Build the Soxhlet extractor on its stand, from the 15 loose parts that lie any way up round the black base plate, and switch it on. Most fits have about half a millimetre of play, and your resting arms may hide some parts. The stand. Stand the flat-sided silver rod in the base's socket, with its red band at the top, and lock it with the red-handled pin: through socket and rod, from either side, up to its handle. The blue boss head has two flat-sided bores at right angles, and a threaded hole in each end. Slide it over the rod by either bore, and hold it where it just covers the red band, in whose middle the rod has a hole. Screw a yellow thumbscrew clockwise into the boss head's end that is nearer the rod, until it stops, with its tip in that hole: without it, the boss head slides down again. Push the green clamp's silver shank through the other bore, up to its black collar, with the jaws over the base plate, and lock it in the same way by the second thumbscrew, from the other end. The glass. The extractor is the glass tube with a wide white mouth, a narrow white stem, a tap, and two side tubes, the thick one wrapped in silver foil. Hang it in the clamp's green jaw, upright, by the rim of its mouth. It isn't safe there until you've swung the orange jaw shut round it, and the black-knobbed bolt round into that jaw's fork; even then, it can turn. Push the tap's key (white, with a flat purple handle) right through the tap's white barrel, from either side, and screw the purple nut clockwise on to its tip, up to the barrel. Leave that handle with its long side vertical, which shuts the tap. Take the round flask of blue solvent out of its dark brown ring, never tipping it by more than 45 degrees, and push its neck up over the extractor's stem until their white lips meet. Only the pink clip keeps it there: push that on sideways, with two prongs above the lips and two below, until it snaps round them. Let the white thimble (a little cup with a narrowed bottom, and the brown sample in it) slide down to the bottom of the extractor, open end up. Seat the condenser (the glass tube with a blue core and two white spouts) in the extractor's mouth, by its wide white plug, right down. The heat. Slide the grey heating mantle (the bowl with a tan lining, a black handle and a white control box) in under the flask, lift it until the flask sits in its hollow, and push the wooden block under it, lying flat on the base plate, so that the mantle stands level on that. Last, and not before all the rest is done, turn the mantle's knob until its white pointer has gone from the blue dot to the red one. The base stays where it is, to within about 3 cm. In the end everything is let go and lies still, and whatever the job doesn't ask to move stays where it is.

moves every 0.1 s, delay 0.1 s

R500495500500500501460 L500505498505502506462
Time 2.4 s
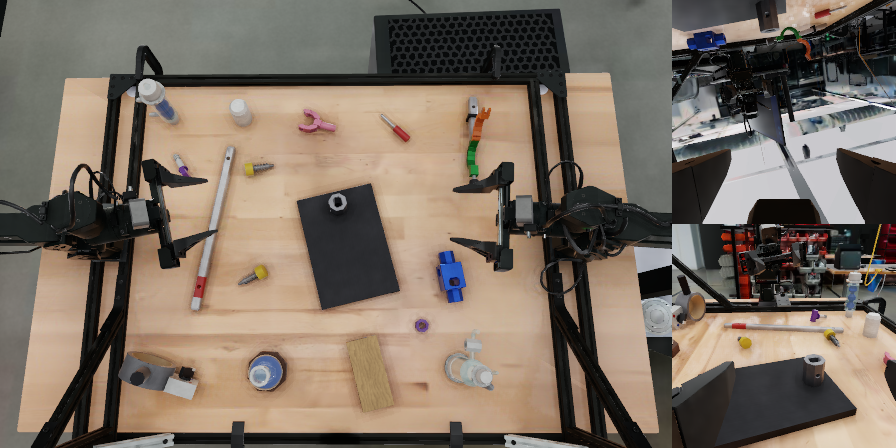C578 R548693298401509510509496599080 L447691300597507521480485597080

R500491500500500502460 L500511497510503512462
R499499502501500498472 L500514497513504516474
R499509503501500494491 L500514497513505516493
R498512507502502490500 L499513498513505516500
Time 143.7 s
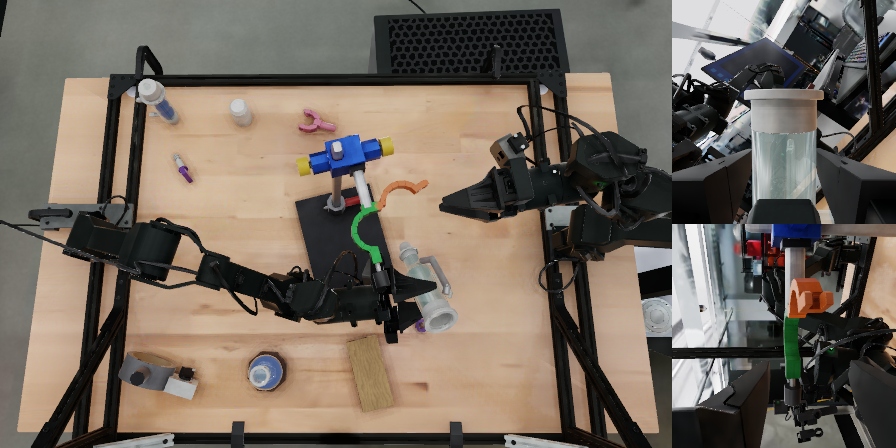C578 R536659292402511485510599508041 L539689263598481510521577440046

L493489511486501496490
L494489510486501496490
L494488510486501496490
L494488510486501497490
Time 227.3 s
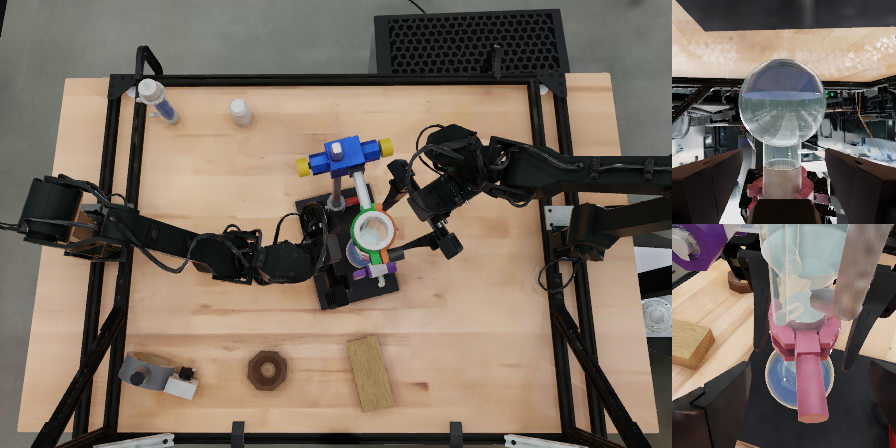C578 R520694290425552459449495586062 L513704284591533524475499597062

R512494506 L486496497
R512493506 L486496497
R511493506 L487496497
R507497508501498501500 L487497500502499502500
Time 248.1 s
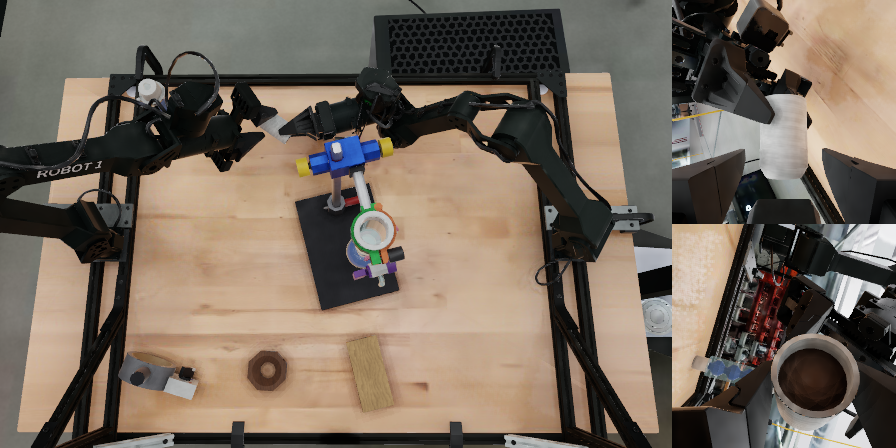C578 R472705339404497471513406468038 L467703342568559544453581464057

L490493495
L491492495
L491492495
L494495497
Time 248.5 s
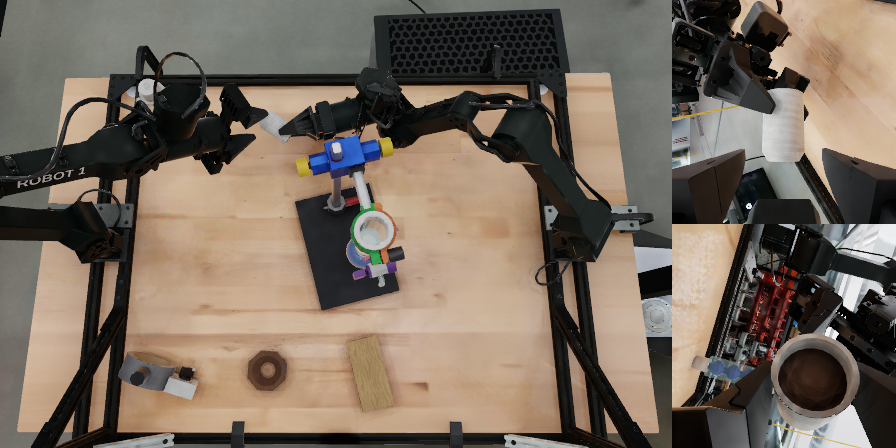C578 R472705339404497471513406468038 L463700340568559544453581464057

L498498499
hold
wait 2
R500496505497501498490
R500493510494502497490
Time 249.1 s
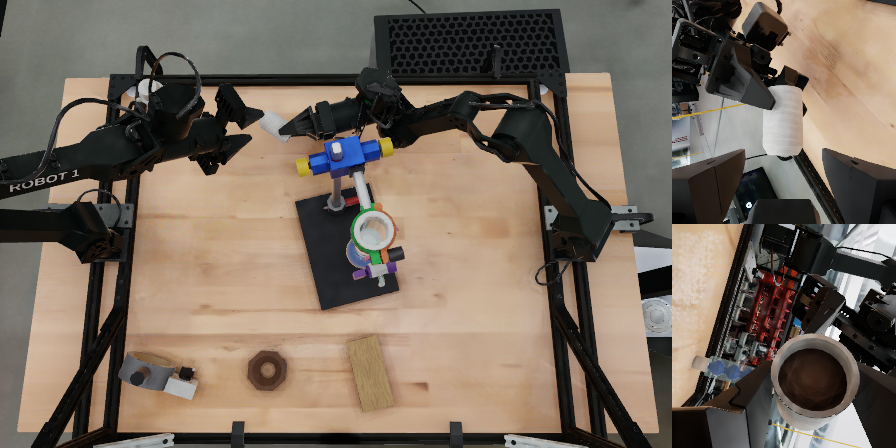C578 R472705339404498471512406468038 L463699340568559544453581464057

R500491511493502497490
R499490510493502496490
R499489509492503496490
R498489509492503496490
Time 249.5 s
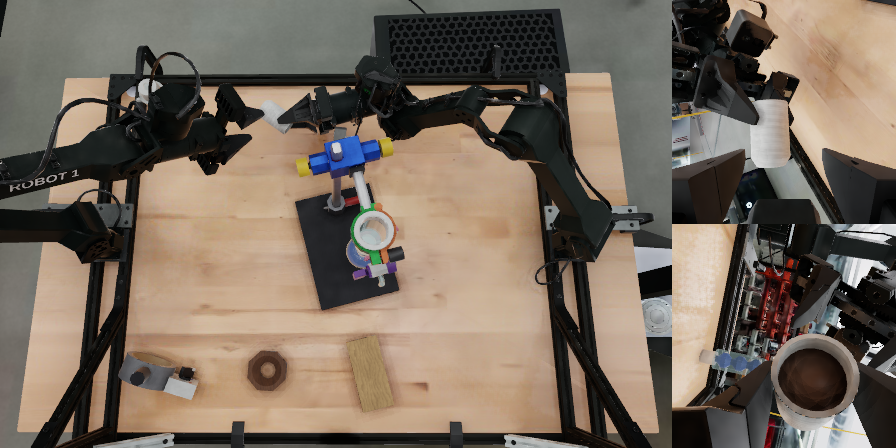C578 R471701344403500475505403478038 L463699340568559544453581464057

R498488509492503497490 L496505500499497503500
R498488508492503496490 L492509500498494505500
R498487508492503496490 L490512500498493506500
R499492505495502498490 L494507500499496503500
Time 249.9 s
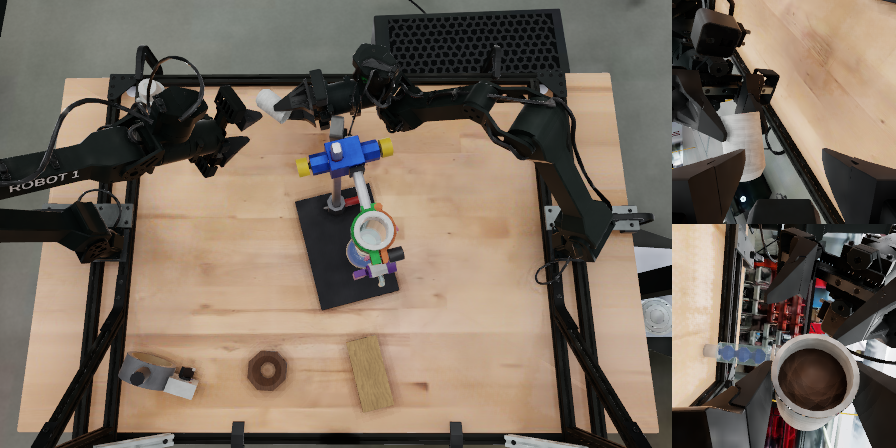C578 R470696347402503479499401489038 L461702339562563546452578460057

R498491505494502498490 L493508499499496504500
R497489505492503497490 L490510500499494505500
R497486505491504497490 L488512499499493506500
R497485505492504497490 L487511500500493506500
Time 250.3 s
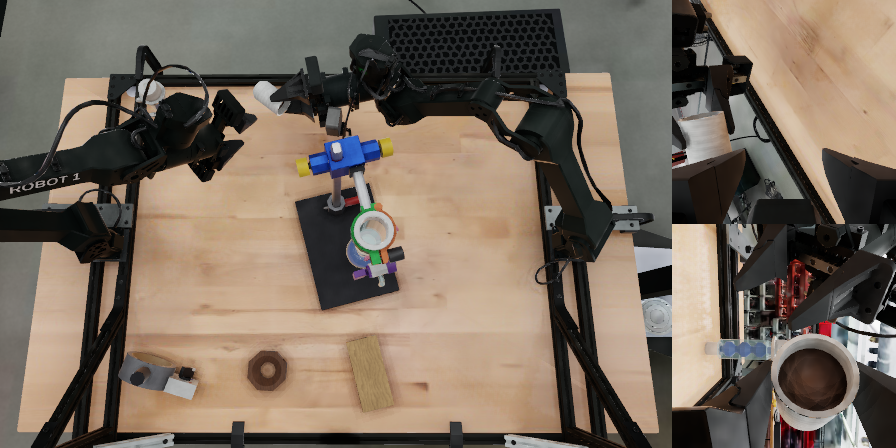C578 R469692349402505483495400498038 L457705339555567550450574456057

R497486504491504497490 L487510500500493506500
R497486504491503497490 L487509500500493506500
R497486503491504497490 L487509500501494506500
R498485503491504497490 L487509500502494507500
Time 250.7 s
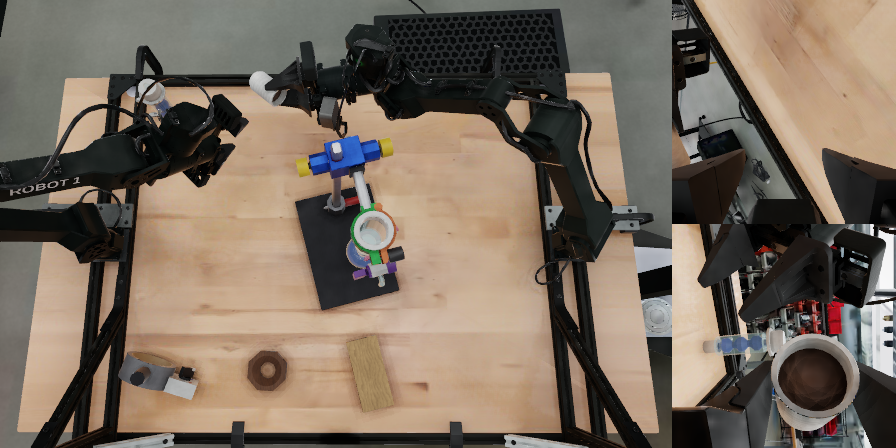C578 R468687351401508487491401511038 L452708339545571555448571451057

R498486503492504497490 L487509500502494507500
R498484503492504498490 L486507500502494507500
R498485502491504498490 L486508500502494507500
R498485502491505498490 L486508500503494507500
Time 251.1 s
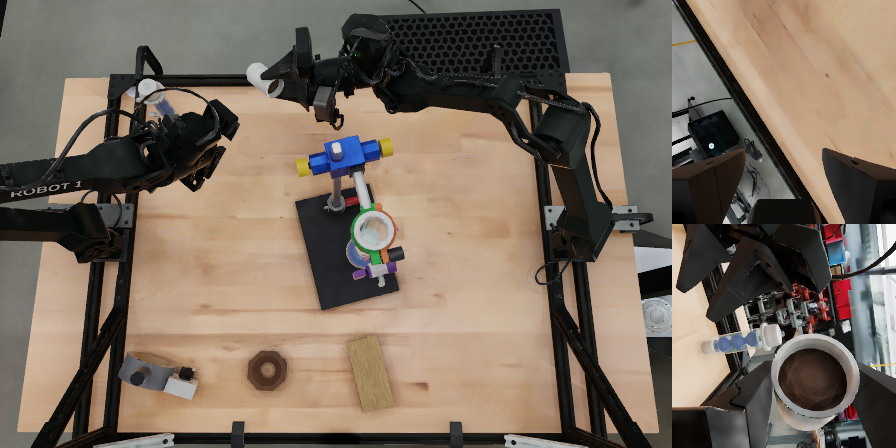C578 R467682352401511492488403523038 L447711339533573560445567450057

R499484502492505497490 L486508501504496508500
R499484502492505497490 L486510501505497509500
R499484502492504498490 L487509501506497509500
R500486501492505499490 L488510503507499510500
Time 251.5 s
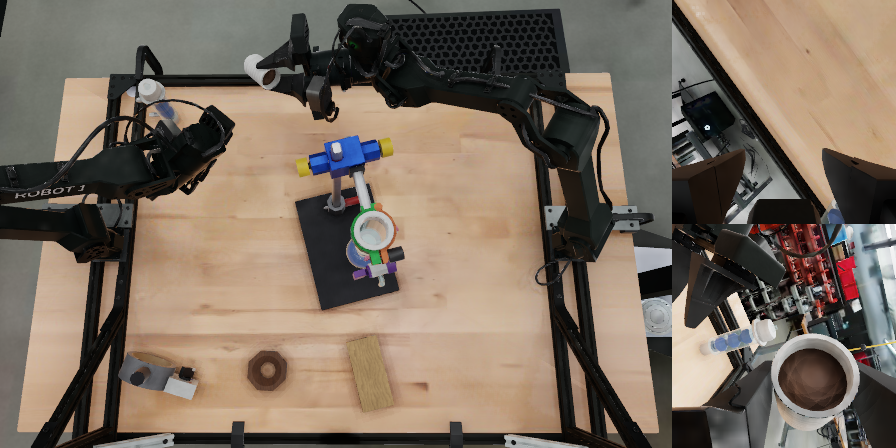C578 R466676354401514498486407534038 L442714340522571567440564451057

R500485499492505498490 L489509506508501511500
R500485500492505498490 L490509506508502511500
R501485500492505498490 L489506507507501511500
R501485500492505499490 L488505507507501512500
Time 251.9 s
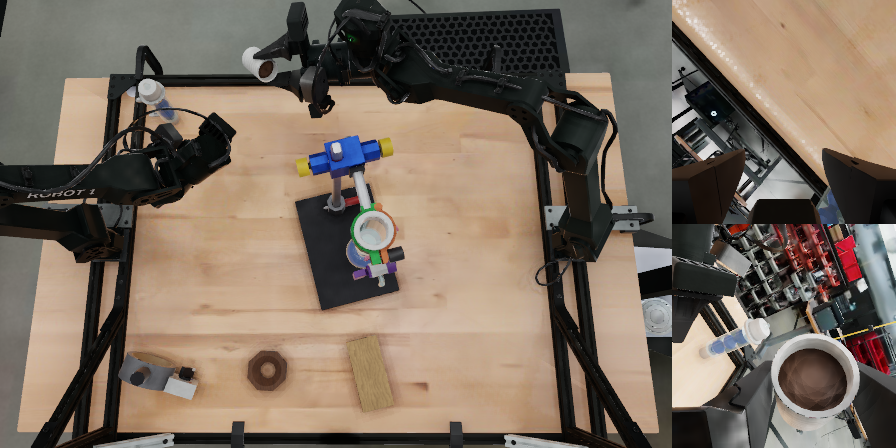C578 R467670354402517503486412545038 L438717342513566574431559459057

R501485499492505499490 L487504508506500512500
R502485498492505499490 L486502507506500511500
R503485498492505499490 L486501507506500512500
R503485499493505499490 L486501507506500512500
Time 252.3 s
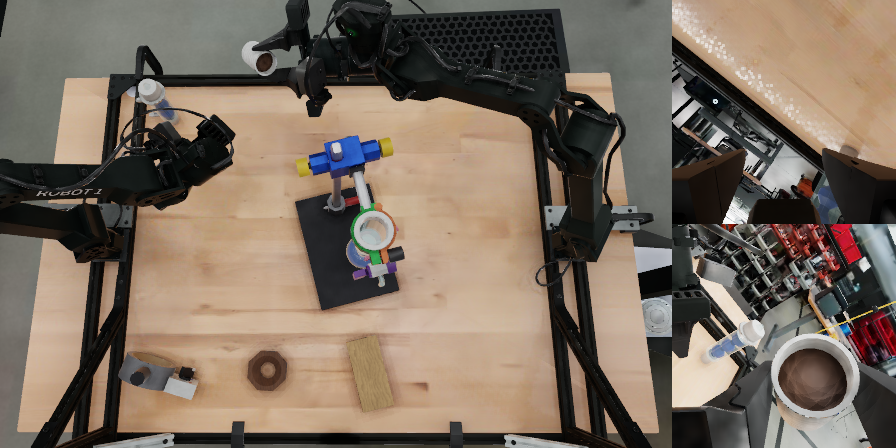C578 R467665353402520509488417555038 L432718345503561579422551464057

R503485499493505499490 L486500507505499512500
R504485499493506499490 L485500507505499512500
R504485498493506499490 L486499506505499512500
R504485497493505500490 L486498506505499512500
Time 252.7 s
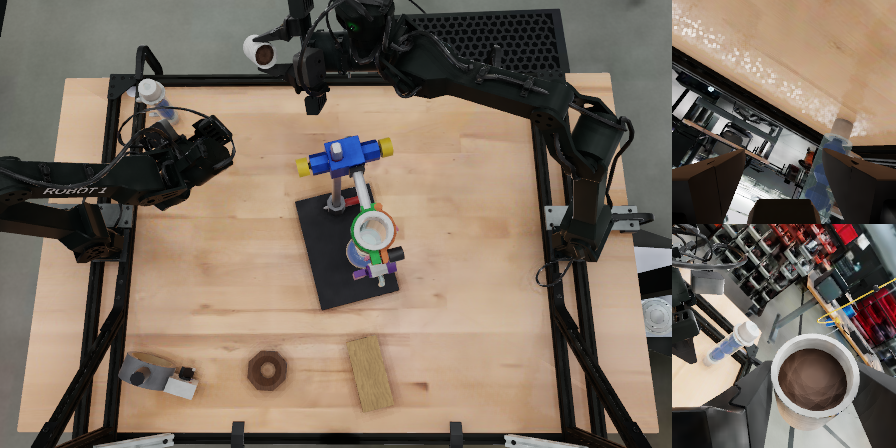C578 R468659353404523515491423563038 L427718348493555583414540467057

R504486497493505500490 L486498506505499512500
R505487497493505499490 L486498506505499512500
R506486497493505499490 L486498505504499513500
R506487496493505500490 L485497505504499513500
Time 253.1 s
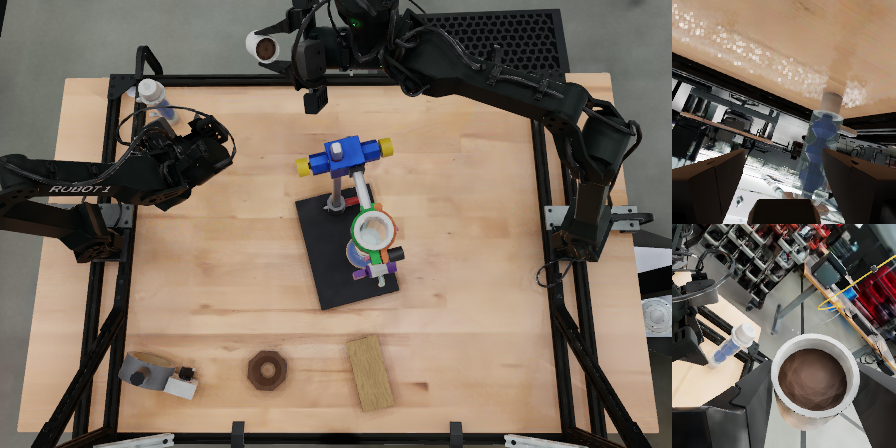C578 R470655352405525519495428570038 L422717350485549586410529468057

R506486496494506500490 L486497505504499513500
R506487496494506500490 L485498505503499513500
R507487496494505500490 L486497505503498513500
R507489496494505500490 L486497505503498513500
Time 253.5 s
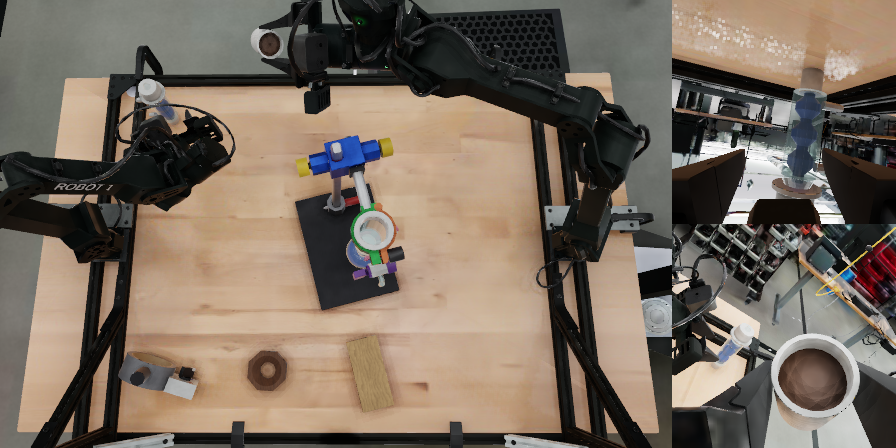C578 R473649350407528525501435576038 L416716352474540588406512467057

R507488496494505500490 L489499506502499511500
R508488495493505500490 L491501506501499508500
R508488494494504500490 L492502505501499507500
R508488493494504500490 L495501502501499504500
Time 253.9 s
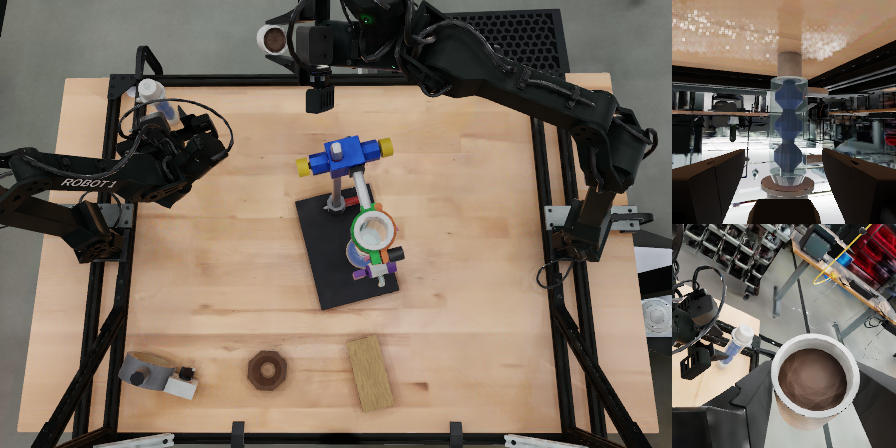C578 R475645349409530528505441581038 L412715354469535588406502466057

R508490494494505500490 L498501500
R508490494495505500490
R508490494495504501490
R509490494495504501490
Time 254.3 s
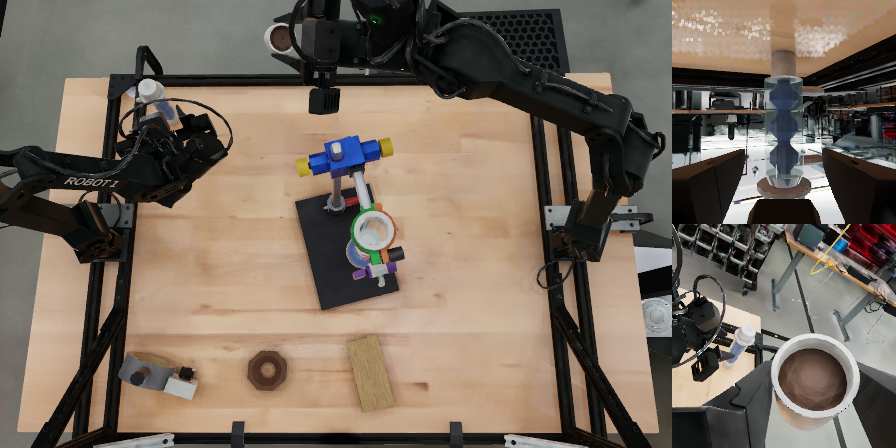C578 R479640346411533532511447584038 L412716354468534588406500466057

R508491493494504500490
R509491493494505500490
R509492492495504500490
R509492493495504500490
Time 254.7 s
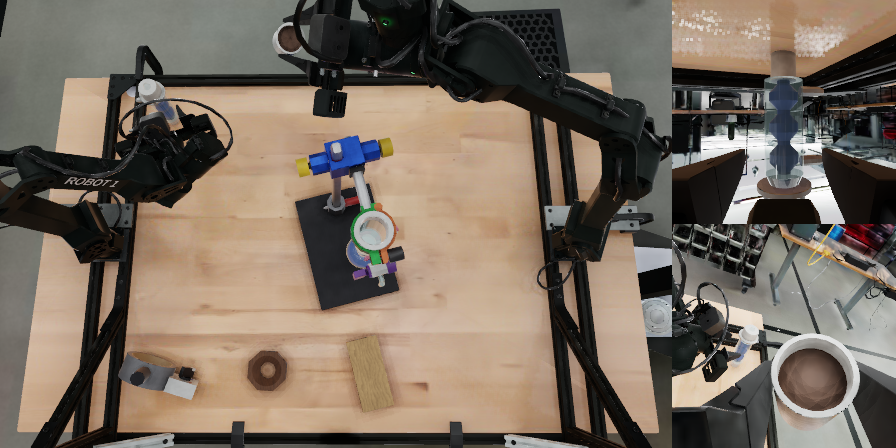C578 R482637344413535535517454587038 L412716354468534588406500466057

R509492492495504500490
R510491491495504501490
R509493491496503501490
R509493492496503500490
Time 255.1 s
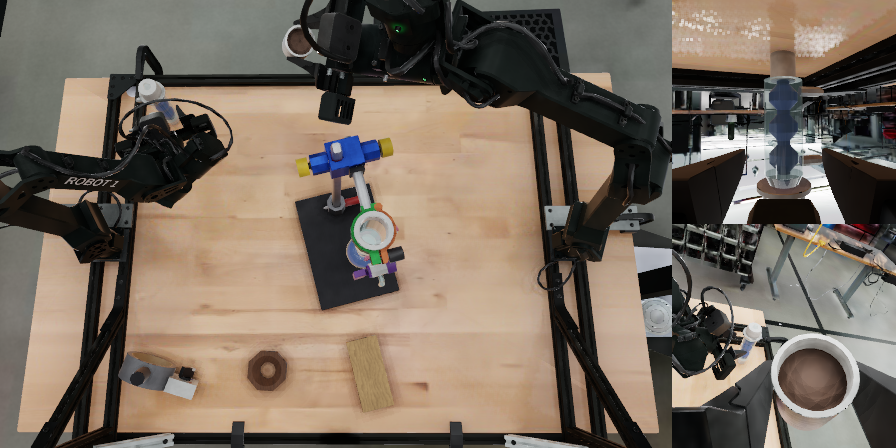C578 R486633340415537537521459589038 L411716354468534588406500466057

R509494491495503500490
R510494490495503500490
R509494490496503501490
R509495490496503500490
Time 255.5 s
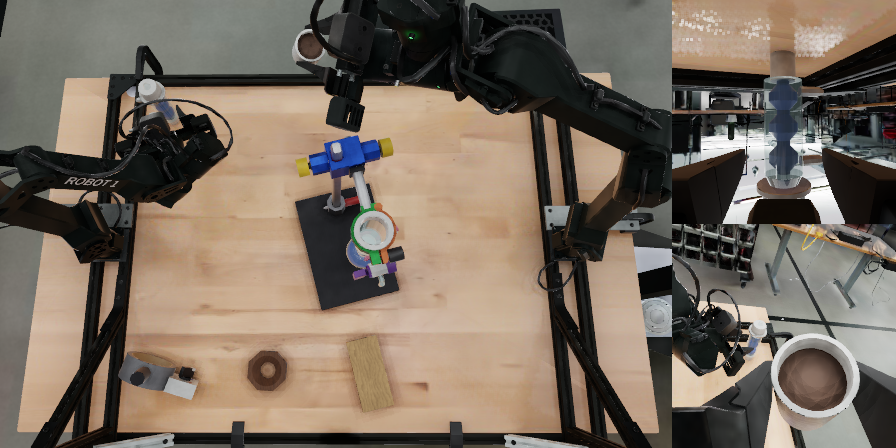C578 R489631337417540539525464590038 L411716354468534588406500466057

R509495490496503500490
R509496489495502500490
R508497489496502500490
R508496489496502501490
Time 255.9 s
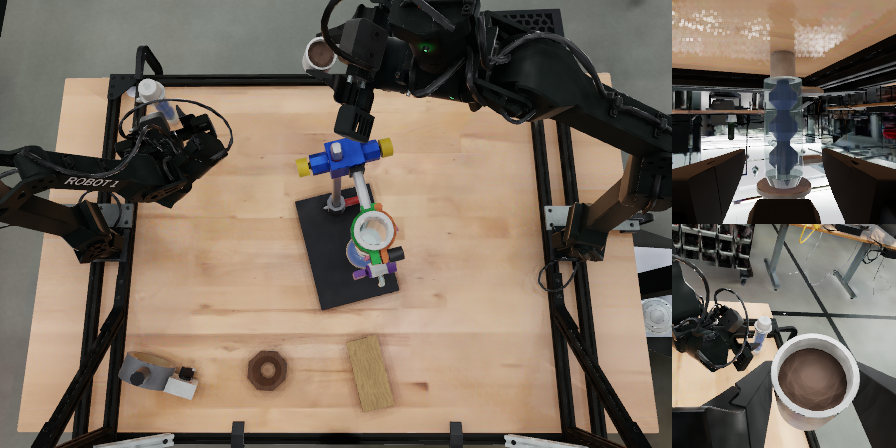C578 R492630333418542539527469591038 L411716354468534588406500466057

R508497489496502500490
R508498488496501500490
R508498489496501500490
R507498487496500500490
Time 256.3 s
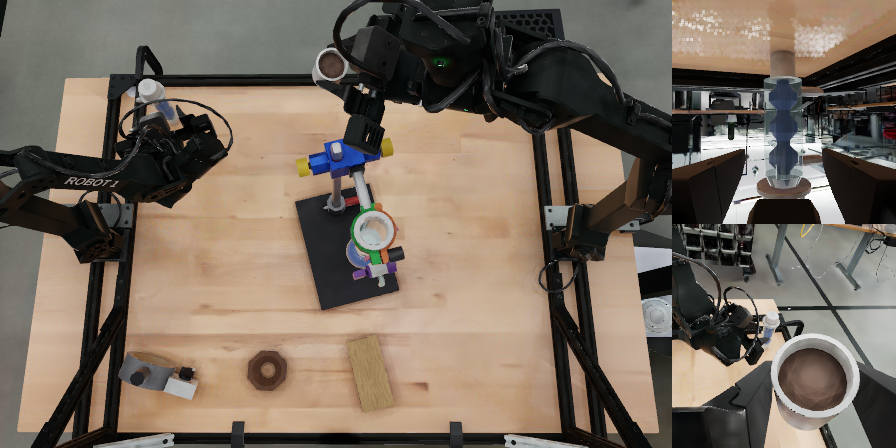C578 R496629328419544538530474592038 L411716354468534588406500466057

R507499488497501499490
R507499488497500499490
R507499487497500500490
R506500487496500500490
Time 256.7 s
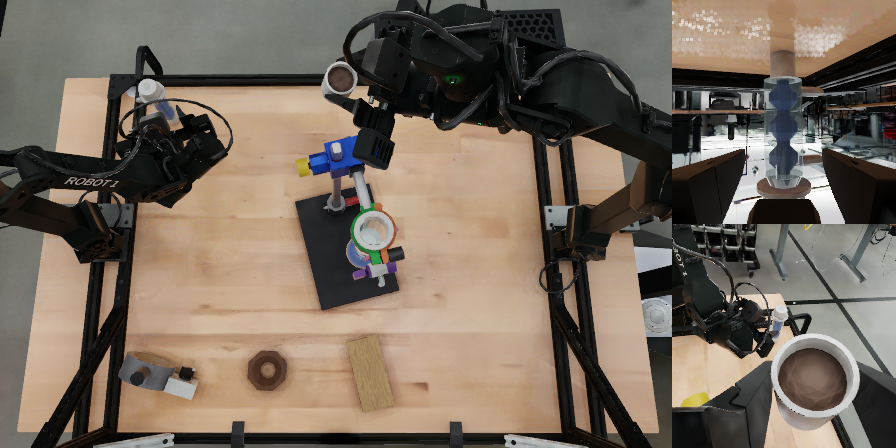C578 R499628323420547537530478593038 L411716354468534588406500466057

R506501486497500499490
R506502487497499499490
R506502487497499499490
R505502487497499499490
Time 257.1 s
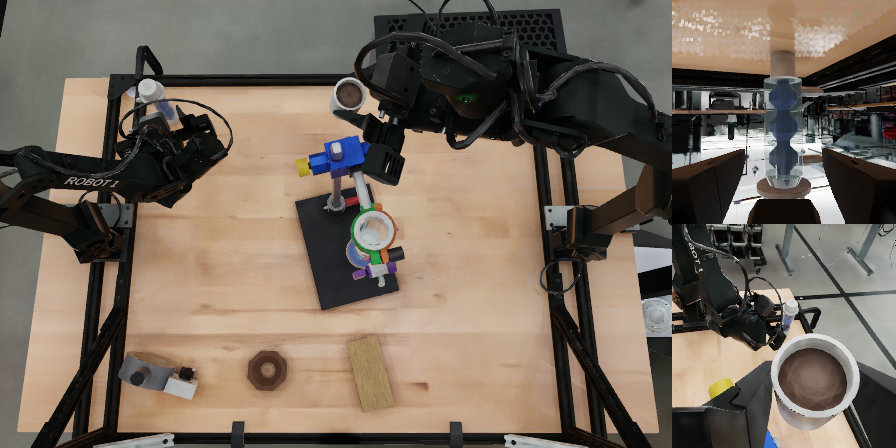C578 R501629318420549534529481594038 L411716354468534588406500466057

R505502486497499499490
R504503486497498499490
R504503487497498499490
R504504487498498499490
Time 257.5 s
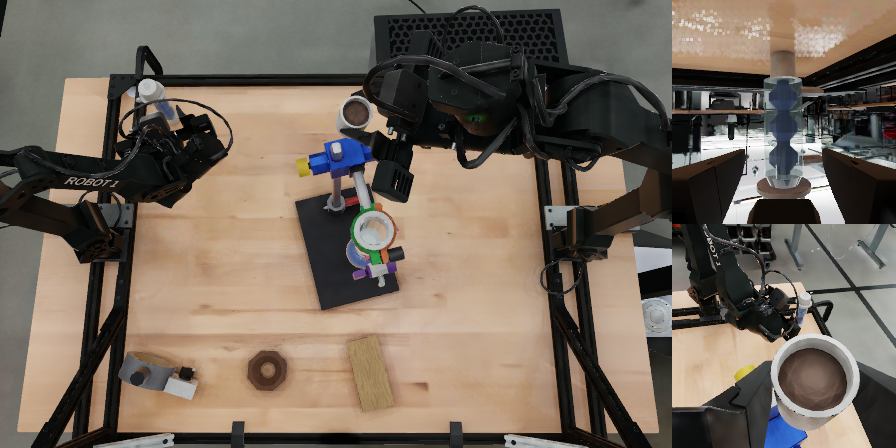C578 R503630312420552531527484595038 L411716354468534588406500466057

R504504486498498499490
R503504486498498499490
R503503486498498499490
R504504487498498499490
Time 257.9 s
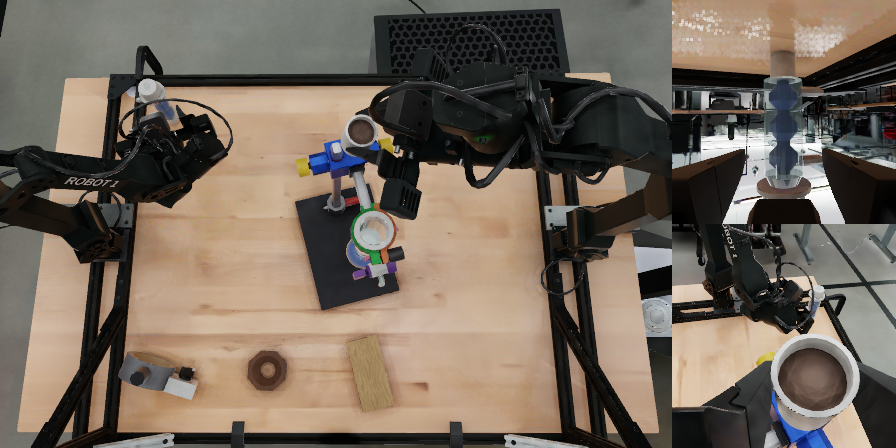C578 R504631306420554527523487596038 L411716354468534588406500466057

R503505487497498499490
R503505486498497498490
R503506486498497498490
R503505487498497499490
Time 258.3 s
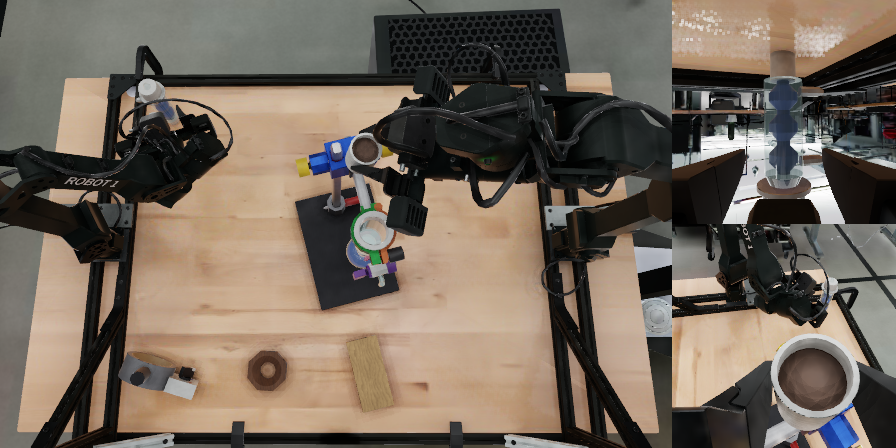C578 R506633301421556523520488597038 L411716354468534588406500466057

R503505488498497499490
R502506487498497499490
R502506487498497498490
R502506487498497498490
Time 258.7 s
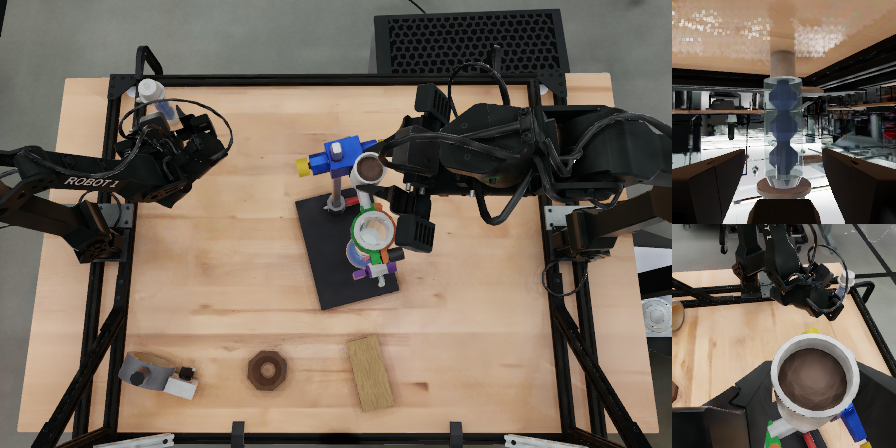C578 R507636296421558518516491598038 L411716354468534588406500466057

R503505487499497499490
R502505488499497499490
R502504492
R501503493499498500490
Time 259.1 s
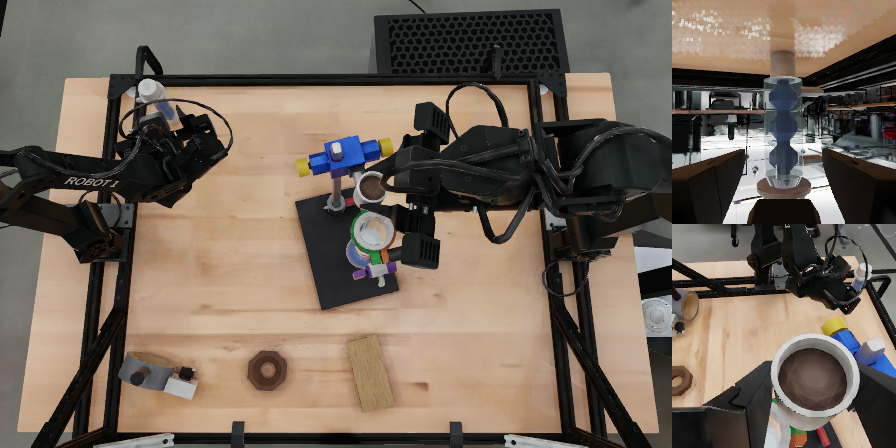C578 R508638292421560515512492599038 L411716354468534588406500466057

R501504492499498499490
R501504492499497499490
R502503492
R501504494499498499490
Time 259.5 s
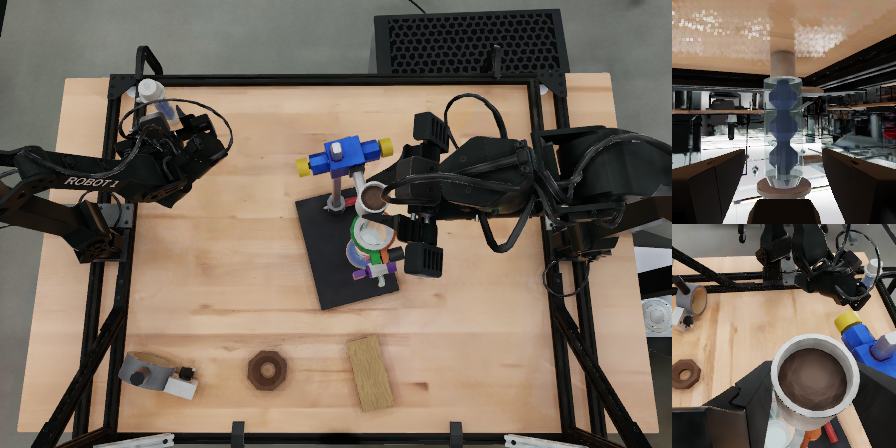C578 R508639289422561512509493599038 L411716354468534588406500466057

R501501496
R501501497
R501503496500499500490
R500504495
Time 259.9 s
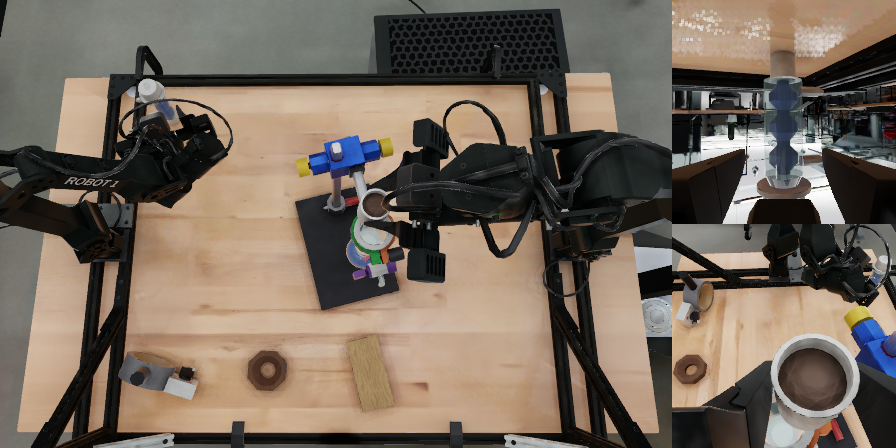C578 R509640287422562510507494600038 L411716354468534588406500466057

R501503495499499499490
R501502496
R501502496499498500490
R500504496
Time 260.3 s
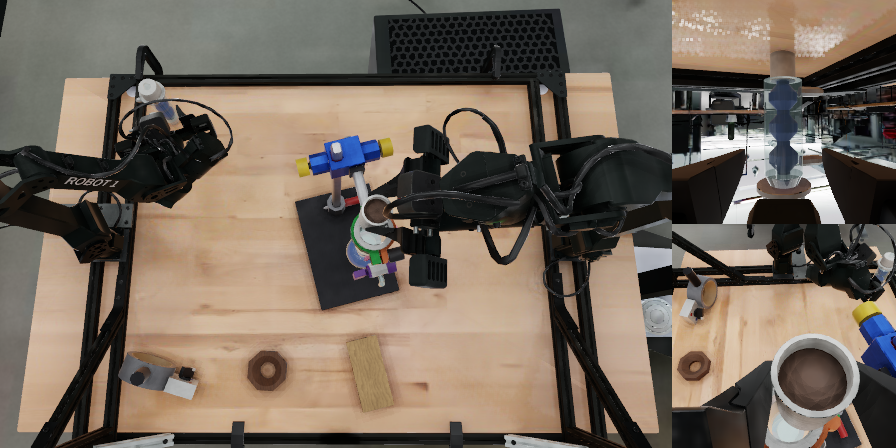C578 R509641286422562509506494600038 L411716354468534588406500466057

R500503496
R500501496500499500490
R501502498
R501503498500499499490
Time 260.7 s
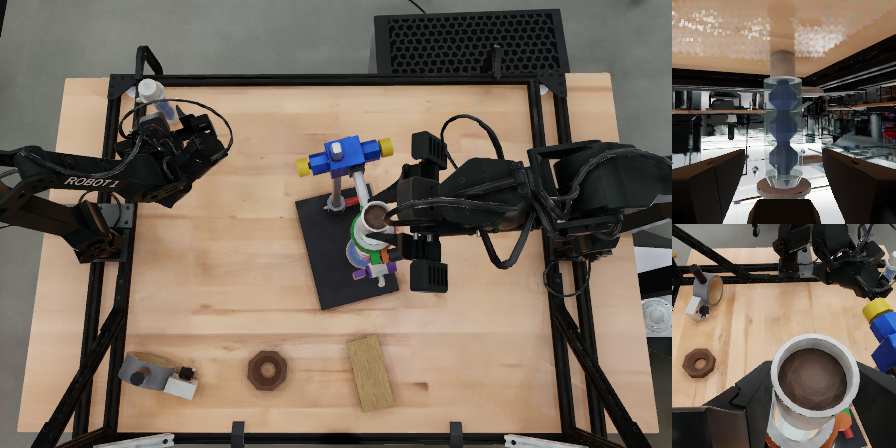C578 R509643284422562507504495600038 L411716354468534588406500466057

R501504497
R500502498
hold
hold
